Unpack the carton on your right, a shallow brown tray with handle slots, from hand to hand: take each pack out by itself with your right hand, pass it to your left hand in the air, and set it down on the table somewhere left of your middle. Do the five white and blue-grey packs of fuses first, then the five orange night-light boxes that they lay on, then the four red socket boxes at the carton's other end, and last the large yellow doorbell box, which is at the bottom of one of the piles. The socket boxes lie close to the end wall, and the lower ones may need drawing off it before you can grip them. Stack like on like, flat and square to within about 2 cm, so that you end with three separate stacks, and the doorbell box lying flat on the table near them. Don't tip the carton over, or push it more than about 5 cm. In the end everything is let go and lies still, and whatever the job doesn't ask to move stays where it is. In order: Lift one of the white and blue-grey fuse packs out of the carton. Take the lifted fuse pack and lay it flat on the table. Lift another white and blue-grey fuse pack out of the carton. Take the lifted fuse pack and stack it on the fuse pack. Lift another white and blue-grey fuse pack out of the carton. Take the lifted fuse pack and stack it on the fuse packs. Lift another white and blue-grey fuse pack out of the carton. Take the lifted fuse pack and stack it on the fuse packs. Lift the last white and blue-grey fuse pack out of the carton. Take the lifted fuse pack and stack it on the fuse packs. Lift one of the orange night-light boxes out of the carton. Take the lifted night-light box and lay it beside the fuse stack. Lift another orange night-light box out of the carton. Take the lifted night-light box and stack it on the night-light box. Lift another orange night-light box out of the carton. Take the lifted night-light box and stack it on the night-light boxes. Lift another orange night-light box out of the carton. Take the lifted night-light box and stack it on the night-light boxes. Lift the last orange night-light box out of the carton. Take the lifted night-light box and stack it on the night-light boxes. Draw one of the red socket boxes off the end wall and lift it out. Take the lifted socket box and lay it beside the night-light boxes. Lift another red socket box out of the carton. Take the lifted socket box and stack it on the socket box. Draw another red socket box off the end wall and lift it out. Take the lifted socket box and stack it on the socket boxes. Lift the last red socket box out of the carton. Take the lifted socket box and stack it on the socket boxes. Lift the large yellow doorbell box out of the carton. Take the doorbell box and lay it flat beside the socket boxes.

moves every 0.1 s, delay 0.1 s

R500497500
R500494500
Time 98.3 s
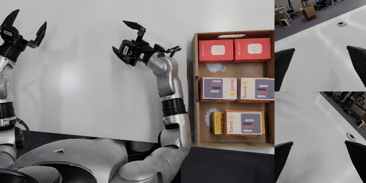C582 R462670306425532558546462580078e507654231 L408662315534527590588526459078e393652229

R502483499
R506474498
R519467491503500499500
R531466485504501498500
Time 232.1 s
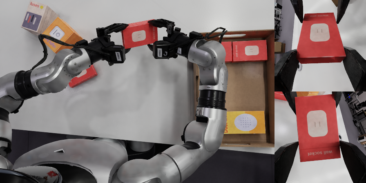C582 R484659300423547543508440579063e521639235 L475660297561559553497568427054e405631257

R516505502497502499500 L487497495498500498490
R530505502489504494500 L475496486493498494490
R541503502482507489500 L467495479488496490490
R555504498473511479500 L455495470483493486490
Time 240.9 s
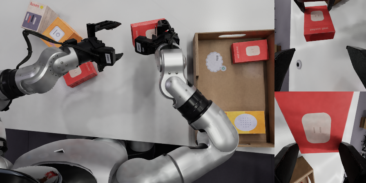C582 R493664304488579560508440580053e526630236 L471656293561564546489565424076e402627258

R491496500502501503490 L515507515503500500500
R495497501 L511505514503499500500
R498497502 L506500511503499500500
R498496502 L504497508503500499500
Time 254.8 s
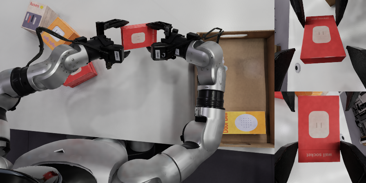C582 R483661299423549541505441581058e521640235 L474660296561564546489565424076e406628259

R503493504502502503490 L503496505
R504494504502502503490 L503494504
R502494503502502502490 L503494503
R500496501 L502494504
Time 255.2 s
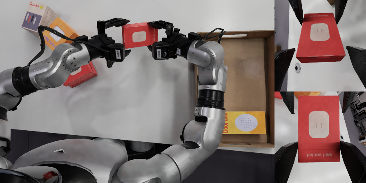C582 R484660300423547542507440580058e521640235 L475661296561564547489565425076e406628259

R500497501 L502494504
R501501500 L502495503
R501502499 L501497502
L501498501
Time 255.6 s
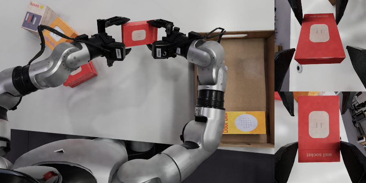C582 R484659301423546543508439579058e521640235 L475660297561563548489566426076e406628259

hold
hold
hold
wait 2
L500500500500500500463
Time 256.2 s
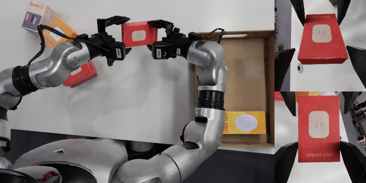C582 R484659300423546543508439579058e521640235 L475659297561563548489567426076e407628259

L500500500500500500463
L500500500500500500476
L500500500500500500487
L500500500500500500489
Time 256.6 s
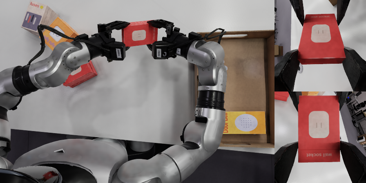C582 R484659301423546544509439579058e521640235 L475659297561563548489566426052e407628259

L500500500500500500489
L500500500500500500489
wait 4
R501500500499500500521
R501500500499500500521 L499500500
R508502501499500499516 L492498498499499499490
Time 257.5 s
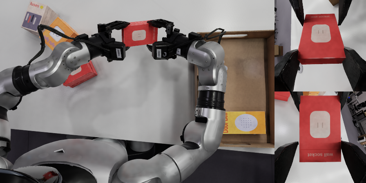C582 R484659300423547543508440579068e521640235 L475659297561563548489566426052e406628259

R515503501 L486496495
R527503493498502493500 L474496487493497494490
R536503484496504488500 L465498481488495490490
R545501472493506481500 L454498473482492484490
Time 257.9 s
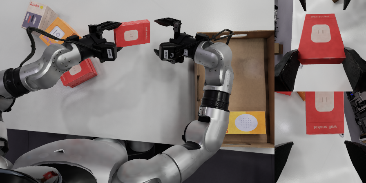C582 R491661298426552543506442581077e523638233 L468658296561563549494565424052e400628256

R549499466491507478500 L449496468479490481490
R553497461490508475500 L445495465477489478490
R553495461490508475500 L447493464478489476490
R555495457488509476500 L447498466478489476490
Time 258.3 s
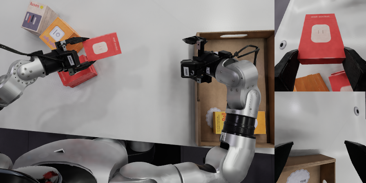C582 R510664285449577539497454588077e531628221 L448660286566562543519541411052e383632241

R556494455487510476500 L448502468479490476490
R557493451484510477500 L458505475484492479490
R557490451483509478500 L464506483488493483490
R558492450483508479500 L480502490493496489490
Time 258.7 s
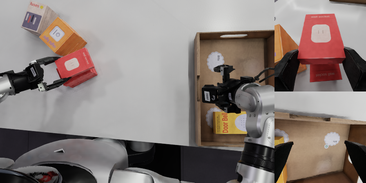C582 R531667264477595521496477597077e534615209 L431663274574555538539511409052e374631221

R561494449483508479500 L488501494496498494490
R554505454486507484500e498490491 L497500496498500497490
R545515459488505488500e499490497 L498502495497500498490
R529522474493503493500 L500502495497500498490
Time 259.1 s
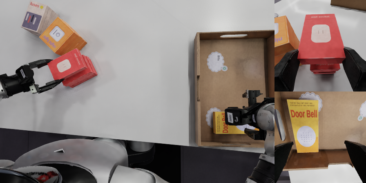C582 R549667246499600502500498600077e534612204 L427663274576551539542506410052e373630217

R517524484497502497500 L500502495497500498490
R509519489497502499500 L500502495497500499490
R506513491498502499500 L500503494497500499490
R505507492498502499500 L500502495
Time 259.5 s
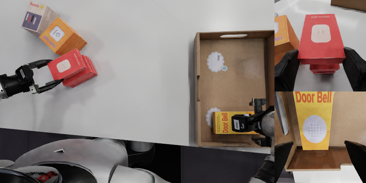C582 R554674242502600499501501600077e534612205 L427663273577551539543505410052e373630217

R505503495 L501501497
R504502495
R504502495
R505501496
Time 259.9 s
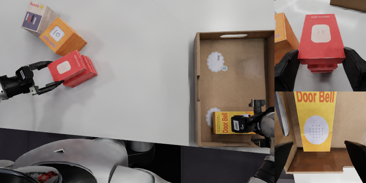C582 R554675242502600499501501600077e534612205 L427664272577551538543503410052e373630216

R505501496
R504501496
R502500498
hold
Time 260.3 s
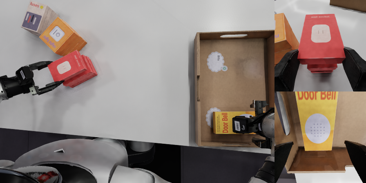C582 R555675241503600498502502600077e534612205 L427664272577551538543503410052e373630216

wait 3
R500501500
R500503500 L500501500
R500509499499500500500 L500505500
R500515498498500500500 L500509500499499499490
R501521497 L500513501
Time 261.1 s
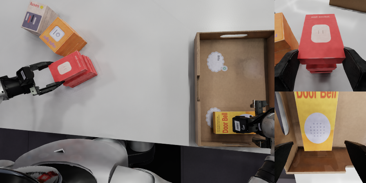C582 R555676241503600498502502600077e534613206 L427664272577551538543503410052e373630216

R500525495497501500500 L499516501
R500525494497501500500 L499515500
R500522494 L499513500
R501516495 L499509500
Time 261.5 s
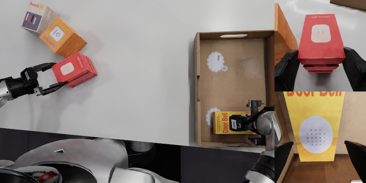C582 R555683241503600498502502600077e534617207 L428668272578550538543501410052e374633216

R500510496 L499507500
R500505498 L499505500
R499503499 L500503500
R499502500
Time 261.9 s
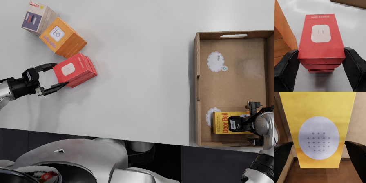C582 R556686240504600496503504600077e534619207 L427670272577550538543501410052e375634216

R499502500
R499502500
hold
hold
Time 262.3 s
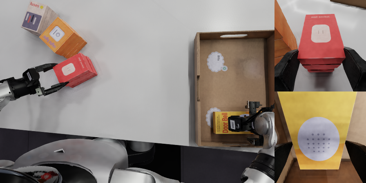C582 R555687240503600496503504600077e534619208 L427670272577550538543502410052e375634216

hold
hold
R500500500500500500467 L500501500500500500526
R500500500500500500467 L500500500500500500526
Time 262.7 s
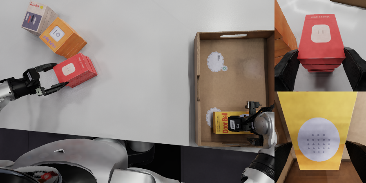C582 R555687240503600496502504600071e534619208 L427670272578550538543502410055e375635216

R500500500500500500479 L499501500500500500519
R500500500500500500484
R500500500500500500484
R500500500500500501484
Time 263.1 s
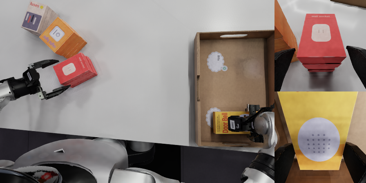C582 R555687240503600496502504600061e534619208 L427671272577550538543502410076e375635216

hold
R500494500 L500495500
R500489499 L500490500
R499471500 L503475501501500501500
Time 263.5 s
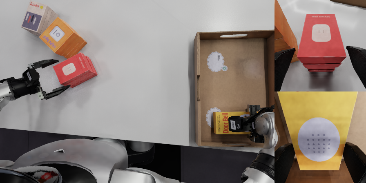C582 R556686239503600495503505600061e534618208 L427670272577551538543502410076e374634216

R499453506 L506461502502501501500
R495441514507499501490 L514455506505503504500
R490437523513498503490 L522454510509505506500
R477447538526498507490 L530469513512507510500
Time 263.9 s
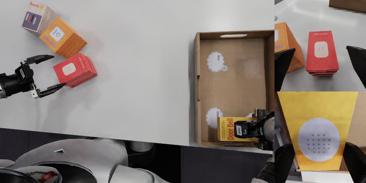C582 R556673237503600493504507600061e533611204 L430658274577552538540509409076e373629219

R467458547535497511490 L533484514513508513500
R452473555544496516490 L535499515513508515500
R444479561549495518490e493524478 L533507516513507516500
R438484564552494520490e492533484 L533509516514507516500
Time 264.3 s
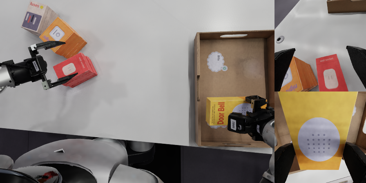C582 R544661253489594533504468595061e532615197 L442651280574554539527529408076e376628232

R436486562551493520490 L532508517515507517500
R436492557540494517490 L531507519516507517500
R435498552528493514490 L531506521516507517500
R435504549510495508490 L529506521516507516500
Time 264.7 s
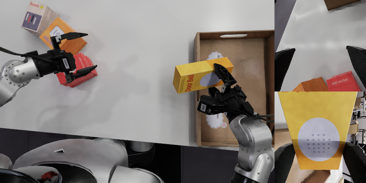C582 R522656277469557576512423563061e529628196 L454652285569559542510549414076e385629245

R437510546497497504490 L529504521516507515500
R438513543485499500490 L522504518513505513500
R440515541480500497490 L518502515511504510500
R449520531478500497490 L511503513507501506500
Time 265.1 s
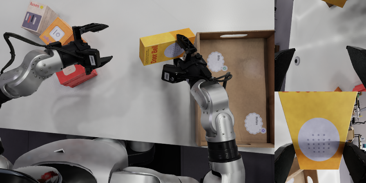C582 R500657295463556574513424564061e530634212 L464654291564563545493563423076e394627254

R458521524480500496490 L509502512505500503500
R474518513486501497490 L512505512503500501500
R486509508492501497490 L516507515503500500500
R495503503 L515506514503500500500
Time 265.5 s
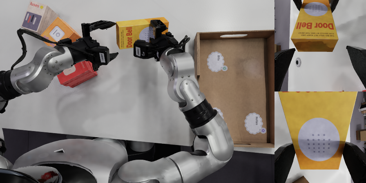C582 R488663303466571561513439578061e526636230 L467658294561565546490564424076e399627257

R492496502501497500490 L515502513505501499500
R488492500503495501490 L511497509504501499500
R485490500504494502490 L507495508504500499500
R483489500504492502490 L506492504504501499500
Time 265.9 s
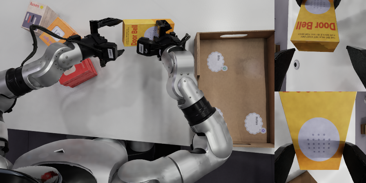C582 R491666304472575560516442580061e525636232 L470662297560565546490564424076e402629258

R483489500504492502490 L505491504504501499500
R483489500504492502490 L505491504504501499500
R483489500504493502490 L506491503504501499500
R491490502503497501490 L505492503503500500500
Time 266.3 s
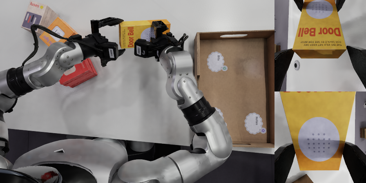C582 R488665303467574559512441580060e525636232 L471661297561564546489565425076e403629258

R497492503 L501495503
R499495502 L500497502
R500497501 L499498501
hold
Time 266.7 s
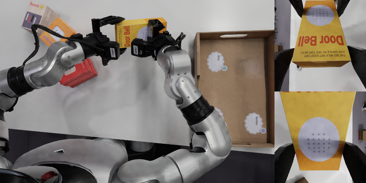C582 R486663304466573560511440579060e525636232 L472660298561563548489566426076e404628258

hold
hold
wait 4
L500500500500500500467
L500500500500500500467
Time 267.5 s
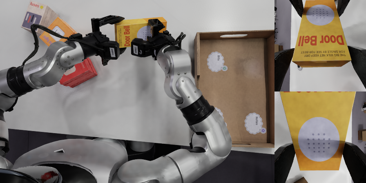C582 R486663304466572560511440579060e525636232 L472660298561563548490566426071e403628258

L500500500500500500479
L500500500500500500483
L500500500500500500483
L500500500500500500483
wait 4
R501501500500500500518
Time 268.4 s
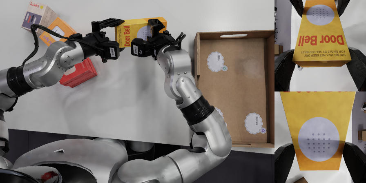C582 R486663304466572560511440579060e525636232 L472659298561563548490566426061e403628258

R501501500500500500518
R507503501500500500514 L493498497
R512506501 L487496493499501499490
R519505500 L476494477494500496490
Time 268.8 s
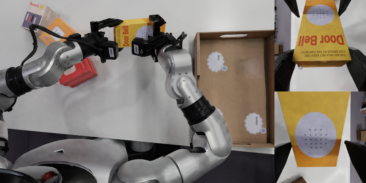C582 R487662304466571561510438578077e525635232 L470659298560563549489567426061e401628257

R521503498 L471492462490501493490
R524498496 L463489442484501491490
R526493496 L460488428481502489490
R523494494 L457485426480501488490
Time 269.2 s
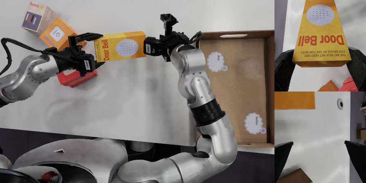C582 R495662304467572561510438578077e528634229 L456658285563566542495557418061e388628248

R522494494 L459484426480503486490
R517496495 L457493440480503486490
R512498496 L459500453481503484490
R506501497 L460514470483503483490
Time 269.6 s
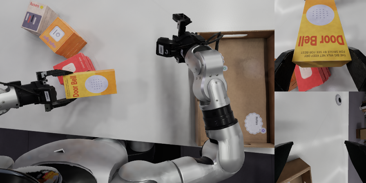C582 R501659303466571561510438578077e530631227 L437658260569568524503531405061e372623223

R504503497 L456526482485501484490
R503504497 L459538488487500487490
R503505497 L460548487486500491490
R503505497 L474543486489500494490
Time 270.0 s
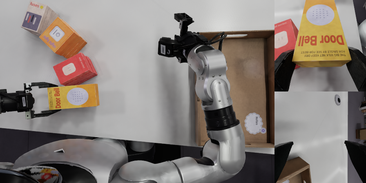C582 R502658303466571561510438578077e530631226 L423668254580559513507512401061e371623212

R502505497 L483536488492500497490
R501503498 L492521490495501499490
R501502499 L497512493497500499490
L499505493497500499490
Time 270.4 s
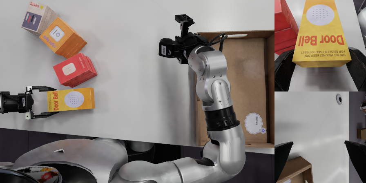C582 R502659302466572561511439578077e530631226 L418678252582557509507506400061e373631211

L501503494497500499490
L501502494497500499490
L501502494497500499490
L501502495497500498490
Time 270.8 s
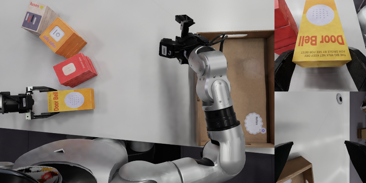C582 R503659302466572560511439579077e530631226 L418678251582557508506506400061e374632211

L501501495
L500500497
hold
hold
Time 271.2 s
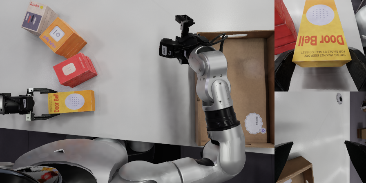C582 R503659302466572560511439579077e530631226 L418679250582556507506503400061e374632211

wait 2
L500501500
L500502500
L500506500499499500490
L501509500
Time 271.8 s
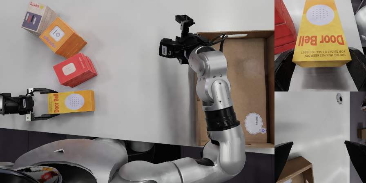C582 R503659302466572560511439579077e530631226 L418679250583556507507502400061e374632211

L501513500
L501515500500500501490
L500515500
L500514500
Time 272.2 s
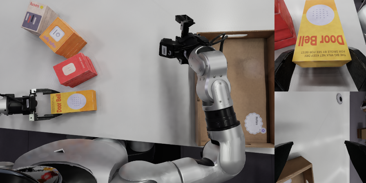C582 R503659302466572560511439579077e530631226 L418683250583555508509501400061e375635211

L500509500
L500506500
L501503500
L501503500
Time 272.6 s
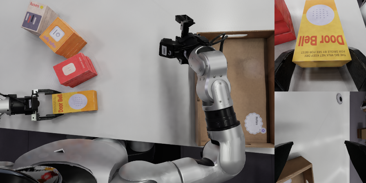C582 R503659302466572560511439579077e530631226 L418685250583555508509501400061e376637211

L501502500
L501502500
L501502500
L501502500
L501502500
L501501500500500501517
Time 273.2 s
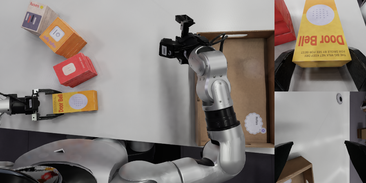C582 R503659302466572560511439579077e530631226 L418686250583555508508502400061e376637212

L500501499500500500517
L500500499500500500513
hold
hold
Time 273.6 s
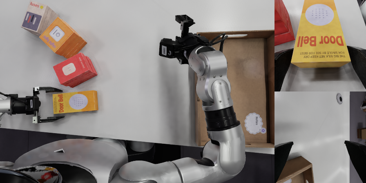C582 R503659302466572560511439579077e530631226 L418686250583556507507502400076e376637212

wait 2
L499498500
L500496501
L497487501
L495479501
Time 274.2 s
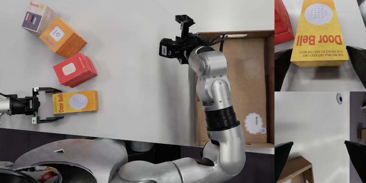C582 R503659302466572560511439579077e530631226 L418685250582557507507502400076e376636211

L488467500
L485459501
L483459501
L484463503
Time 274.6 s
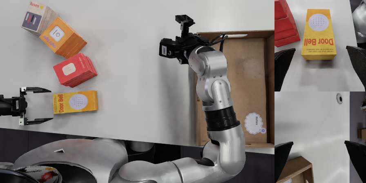C582 R503659302466572560511439579077e530631226 L413675249581558507508501400076e372628210

L489475503
L493484503
L497493502
L498496502
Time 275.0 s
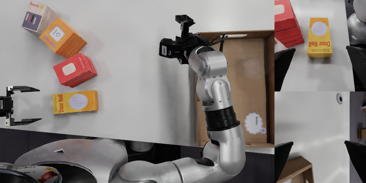C582 R503659302466572560511439579077e530631226 L409668249582556507508501400076e371622209

L498498502
L498499502
L498499502
L498499502
L499498502
